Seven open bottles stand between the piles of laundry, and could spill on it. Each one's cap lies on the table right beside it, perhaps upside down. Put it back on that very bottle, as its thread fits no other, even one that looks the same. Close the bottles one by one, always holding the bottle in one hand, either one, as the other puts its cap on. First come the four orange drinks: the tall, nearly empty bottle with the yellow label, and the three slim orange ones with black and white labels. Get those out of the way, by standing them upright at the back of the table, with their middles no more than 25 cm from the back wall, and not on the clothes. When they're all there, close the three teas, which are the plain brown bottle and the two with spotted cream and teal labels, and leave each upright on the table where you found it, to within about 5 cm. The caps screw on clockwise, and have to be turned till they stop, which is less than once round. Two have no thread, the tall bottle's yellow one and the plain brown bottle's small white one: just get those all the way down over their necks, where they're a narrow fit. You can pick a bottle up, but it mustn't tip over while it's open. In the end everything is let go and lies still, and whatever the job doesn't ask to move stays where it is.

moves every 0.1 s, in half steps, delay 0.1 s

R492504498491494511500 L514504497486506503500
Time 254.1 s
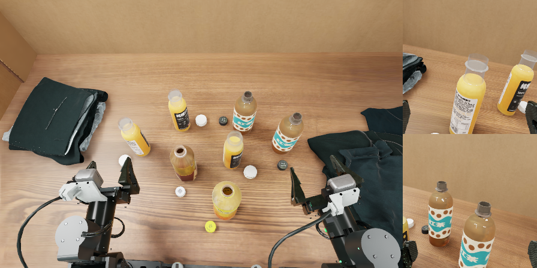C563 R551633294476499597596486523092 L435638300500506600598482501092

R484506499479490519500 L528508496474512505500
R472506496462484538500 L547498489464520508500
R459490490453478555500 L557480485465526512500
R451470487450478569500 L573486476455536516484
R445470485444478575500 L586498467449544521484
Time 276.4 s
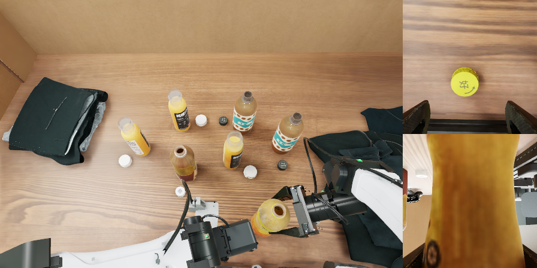C563 R527656267412546487514499401064 L491675256501599512600500497061

R502504498 L494506498
R502504498 L498504500
R502504498
R502504498
R502504498
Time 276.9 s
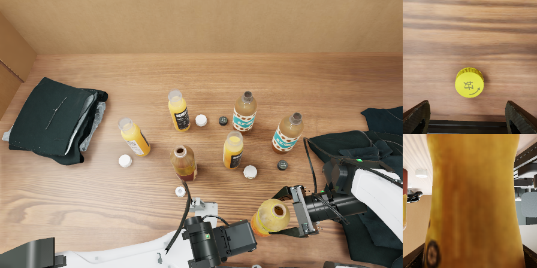C563 R527656267412546487514499401064 L490675256499599512600501496061

R502504498
R502504498 L500512502
R502504498 L502526504
R502504498 L496538504
R502504498 L494542502
R502504498 L492538504
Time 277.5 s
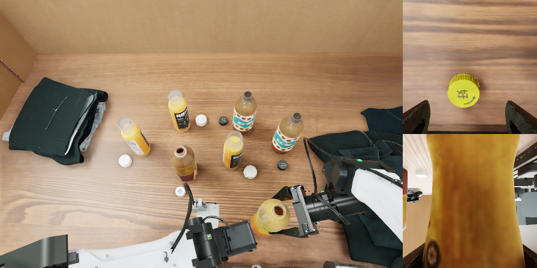C563 R527656267412545487514499401064 L491681256501599512600500495061

R502504498 L494534504
R502504498 L494520504500498502494
R502502498 L494508502500498502494
R502504498 L496500504500498500487
R502504498 L498500504500498500490
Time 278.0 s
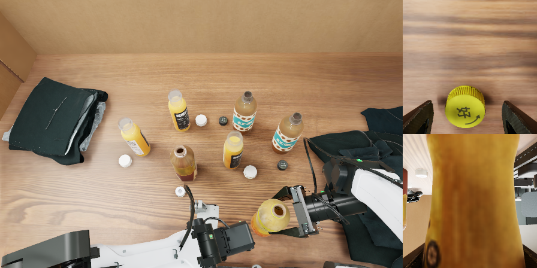C563 R527656267412545487514499401064 L491685257500599512600501495051

R502504498 L498500504500498500488
R502504498 L498500502500498500492
R502502498 L498500502500498500489
R504504498 L498500502500500500492
R504504498 L500500502500500500489
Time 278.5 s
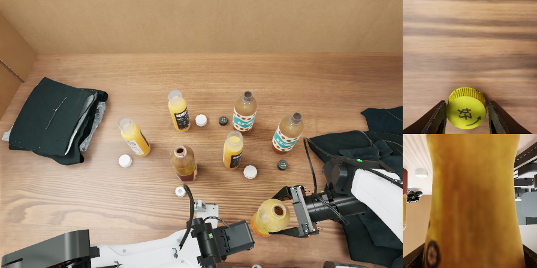C563 R527656267412545487514499401064 L490685257500599512600501496032

R502504498 L500498500500500500493
R502504498 L500500500500500500493
R504504498 L500500500500500500493
R504502498 L500500500500500500493
R502504498
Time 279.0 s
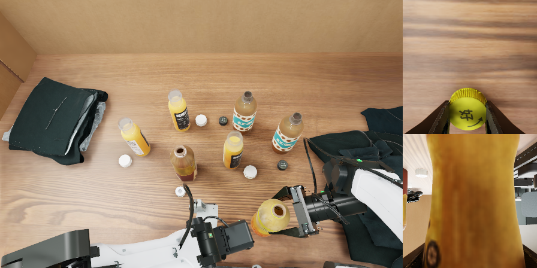C563 R527656267412545487514499401064 L490685257499599512600501496029

R502504498
R504502498
R504502498
R502504498
R504504498
R504504498
R502504498
R502502498
R502502498
R502502498
R502502500
R502502498 L502478498
R504502498 L502456496
R502502498 L510434501500496492490
R502502500 L533416512501492480490
R502502500 L541410520497486476504
R502502498 L539412522493482478500
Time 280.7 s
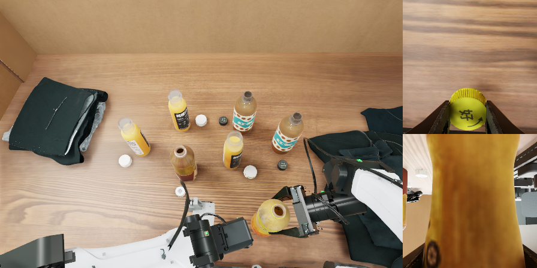C563 R527656267412545487514499401064 L489676258499599511600501499029

R502502498 L545398526489472479490
R502502498 L550382527485466477490
R502504498 L562358529491458474504
R504502500 L568346526495456474500
R502502498 L573344524501454476490
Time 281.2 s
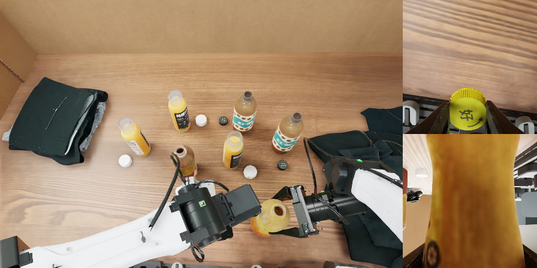C563 R527656267412545487514499401064 L495652264505600506598494520029

R502502500 L574350526503454478490
R504502500 L585368521503460480504
R502502498 L597384521507470482500
R502502500 L597422513507482488490
R502502500 L588454503508492494490
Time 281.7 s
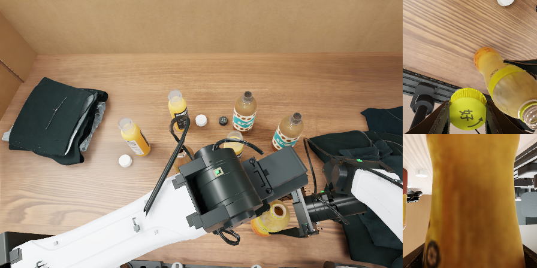C563 R527656267412545487514499401064 L513626270515598512590482539029

R502502498 L576480498508500498504
R504502498 L570492496508504502500
R502502500 L560500493508506504490
R502502500 L556504493510506503490
R502502500 L536500492508504502504
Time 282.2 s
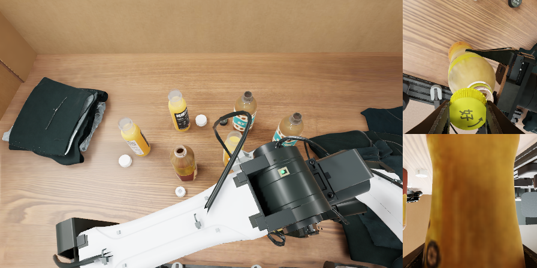C563 R527656267412545487514499401064 L526626270513598515592482535029

R502502500 L520494495
R502502500 L508488498504500498490
R502502500 L506486496
R502502500 L506488496500500496504
R502502498 L506488494
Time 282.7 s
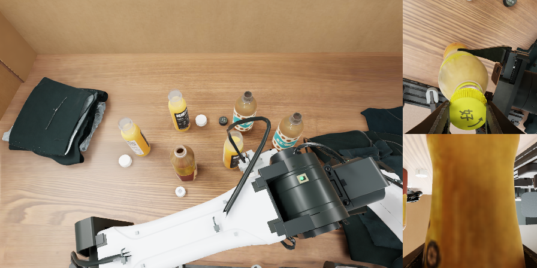C563 R527656267412545487514499401064 L528626270512598517592482534029

R502502500 L506492494500500498490
R502502498 L504496494
R502502500 L504500496500500500504
R502502498
R502502498 L500502500500498500490
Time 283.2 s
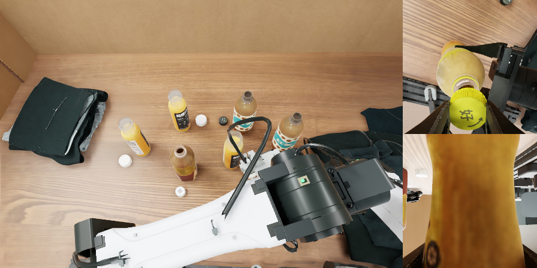C563 R527656267412545487514499401064 L529625269513598518592481534029

R502502500
R502502500 L498502500500500500504
R502502498 L496514498
R502502500 L492526494500500502490
R502502500 L490530495
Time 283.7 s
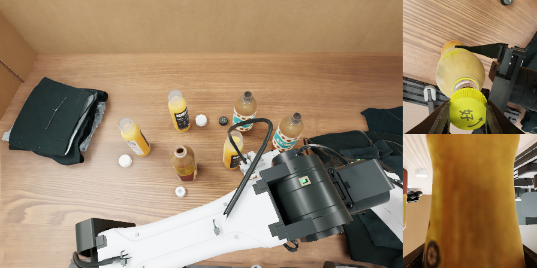C563 R527656267412545487514499401064 L529628269512598517592483534029

R502502500 L490518495500500498504
R502502500 L490510497502504496500
R502502498 L492516496502508500490
R502502498 L492518496504528504490
R502502500 L492520496508546506504
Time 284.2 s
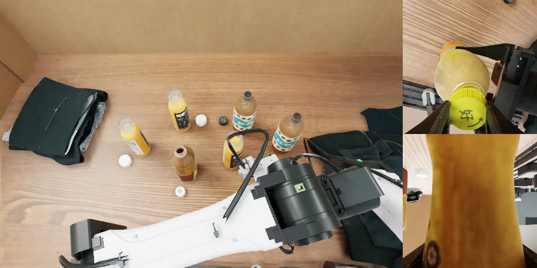C563 R527656267412545487514499401064 L529630269514597518592480533029

R502502500 L492520496511568509500
R502502500 L492522496515582513490
R502502500 L494524496517592515490
R502502500 L492526496517598517504
R502502500 L496518496517600515500
